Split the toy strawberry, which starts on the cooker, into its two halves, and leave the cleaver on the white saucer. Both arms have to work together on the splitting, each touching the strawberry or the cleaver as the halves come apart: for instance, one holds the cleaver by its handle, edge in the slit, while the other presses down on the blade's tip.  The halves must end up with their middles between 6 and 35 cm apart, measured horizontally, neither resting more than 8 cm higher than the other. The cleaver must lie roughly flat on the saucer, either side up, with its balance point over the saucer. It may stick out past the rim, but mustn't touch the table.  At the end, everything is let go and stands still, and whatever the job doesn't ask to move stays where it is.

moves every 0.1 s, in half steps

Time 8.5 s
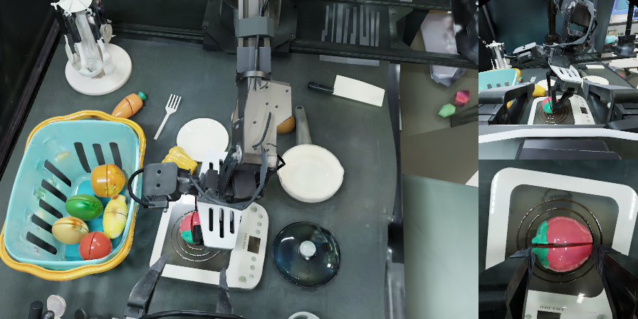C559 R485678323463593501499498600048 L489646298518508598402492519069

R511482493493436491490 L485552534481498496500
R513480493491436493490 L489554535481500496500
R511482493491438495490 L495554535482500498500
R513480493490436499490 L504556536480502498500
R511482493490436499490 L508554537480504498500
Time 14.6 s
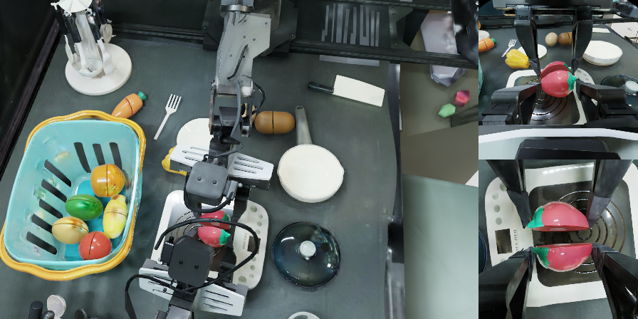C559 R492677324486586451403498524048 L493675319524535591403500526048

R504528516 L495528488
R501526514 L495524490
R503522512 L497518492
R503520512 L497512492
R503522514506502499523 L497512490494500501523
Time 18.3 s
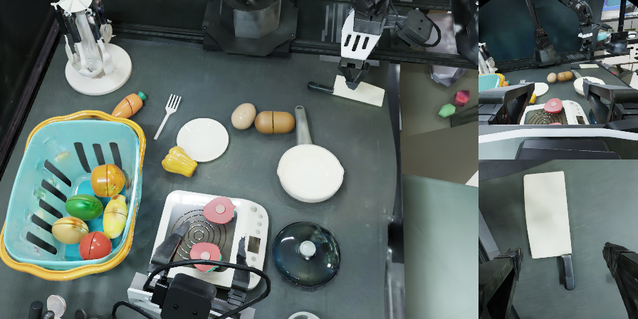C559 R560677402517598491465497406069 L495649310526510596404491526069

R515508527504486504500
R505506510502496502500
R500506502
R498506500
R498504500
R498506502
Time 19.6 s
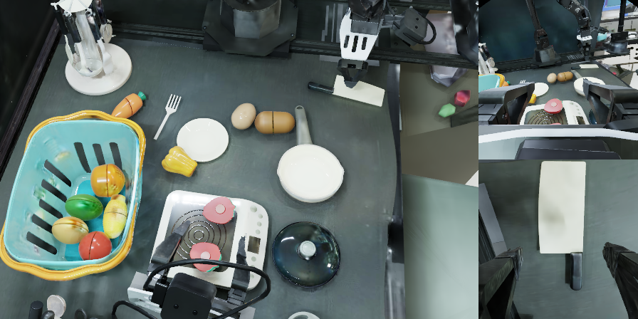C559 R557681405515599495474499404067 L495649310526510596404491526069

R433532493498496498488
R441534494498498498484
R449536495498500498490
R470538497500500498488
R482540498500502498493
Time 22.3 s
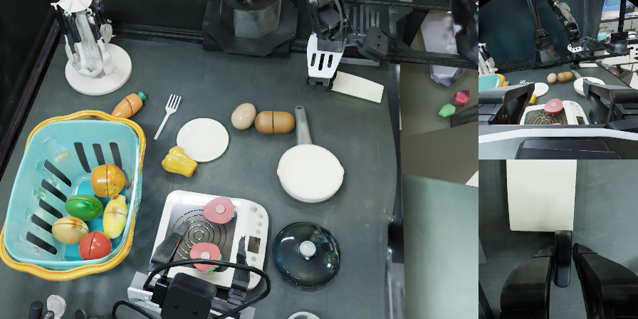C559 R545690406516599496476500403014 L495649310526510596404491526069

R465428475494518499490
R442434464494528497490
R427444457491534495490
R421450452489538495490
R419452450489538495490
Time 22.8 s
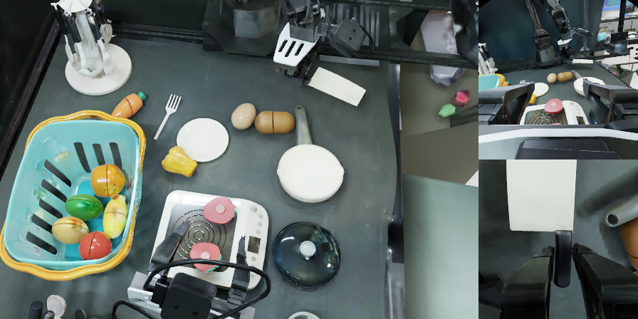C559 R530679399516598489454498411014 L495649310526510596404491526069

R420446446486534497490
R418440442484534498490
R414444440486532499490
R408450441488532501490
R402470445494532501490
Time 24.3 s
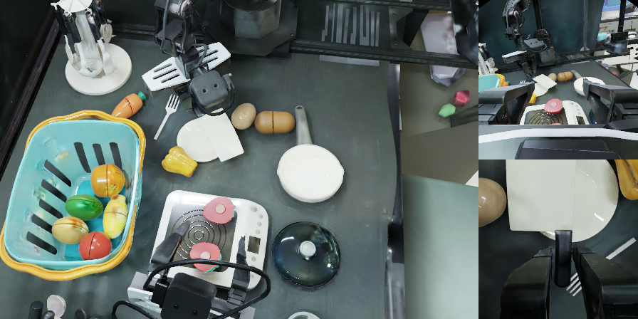C559 R482681382508599486414500450014 L495648310526510596404491526069

R497490488
R497492488
R497492488
R497492492
R499496494
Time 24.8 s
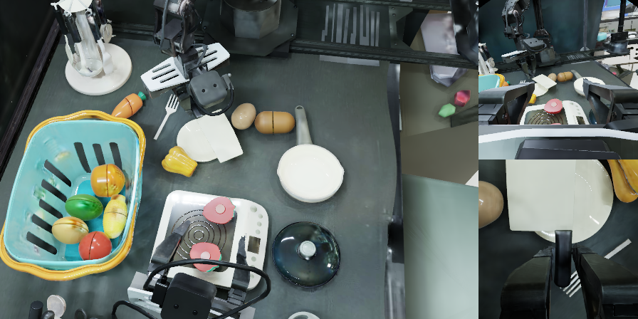C559 R481681381508599485414499449014 L495648310526510596404491526069

R500496498
hold
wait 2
R498516498
R494534499
R494546501
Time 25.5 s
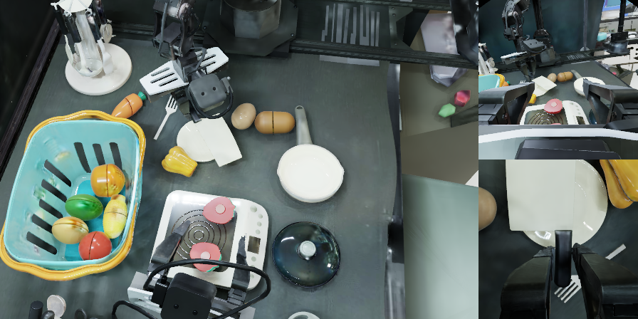C559 R480683379507598483414497449014 L495648310526510596404491526069

R497550508
R499542510
R503536514
R505524512
R505516512
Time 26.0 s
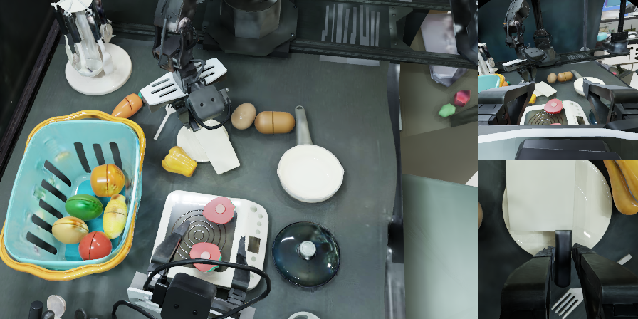C559 R480688378507598483414497449014 L495648310526510596404491526069

R505510512504500498523
R503510512504500498523
R505510512504500498518
R503508512
R503504506
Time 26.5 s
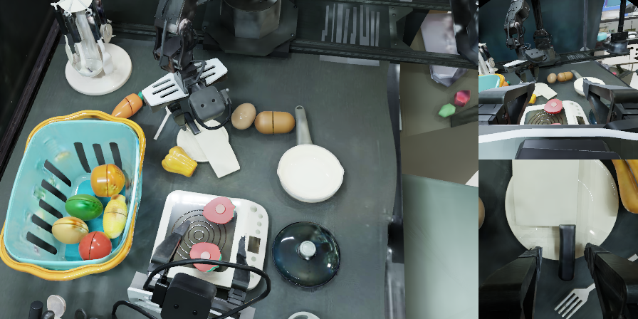C559 R480689379508598484414498449035 L495648310526510596404491526069

R500502504
hold
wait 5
R500472500
R498448502
R487416513498500502516
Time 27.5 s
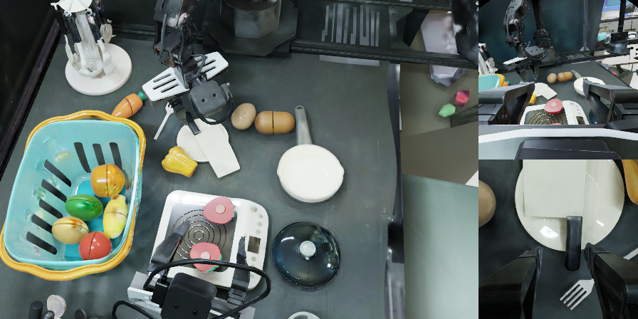C559 R481685382509599486415501448039 L495648310526510596404491526069

R478398520496502502516
R476414522496502502528
R479432514496502502520
R486460501496500502511
R491476495
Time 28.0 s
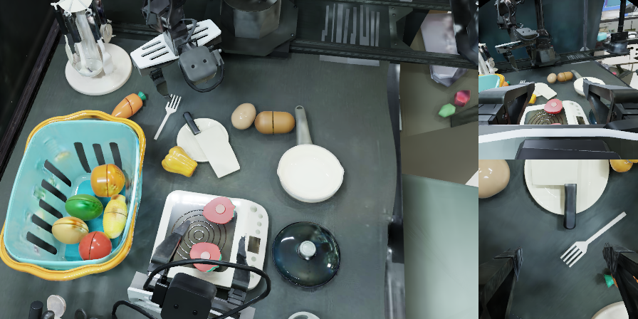C559 R478673386509599487414501449069 L495648310526510596404491526069

R493484493
R495486490
R495486488
R495488490
R495490492
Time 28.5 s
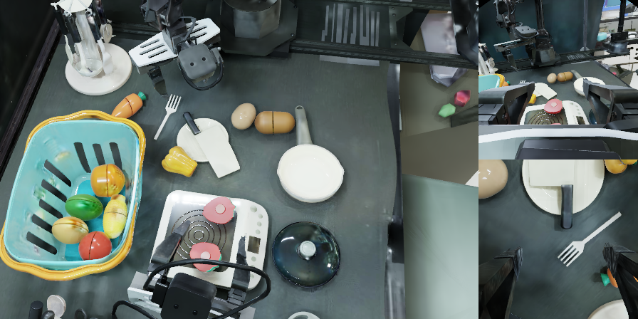C559 R477672386508599485414500449069 L495648310526510596404491526069

R498494496
R498498498
hold
hold
hold
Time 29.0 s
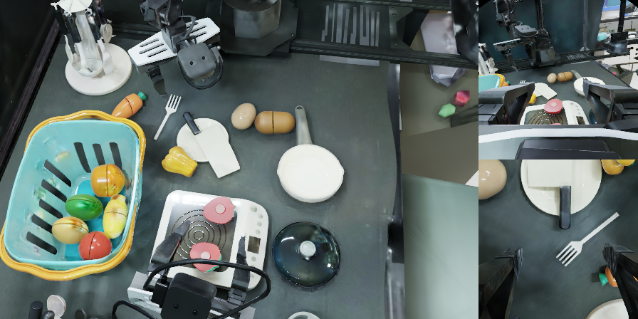C559 R477671385508599485414499449069 L495648310526510596404491526069

hold
hold
hold
hold
hold
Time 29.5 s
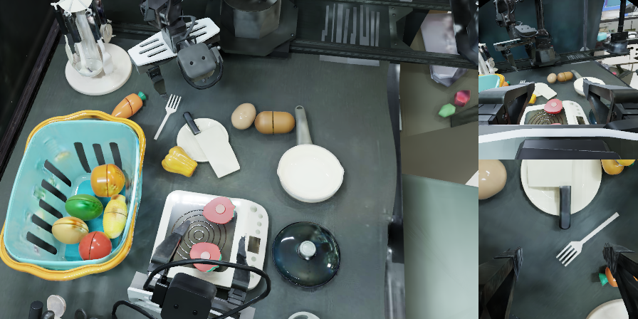C559 R477671385508599485414499449069 L495648310526510596404491526069

hold
hold
hold
hold
hold
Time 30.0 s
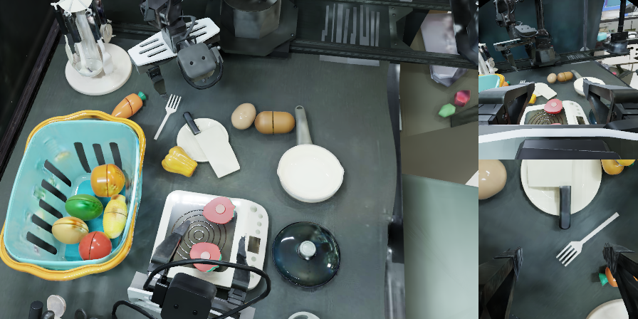C559 R477671385508599485414499449069 L495648310526510596404491526069

done
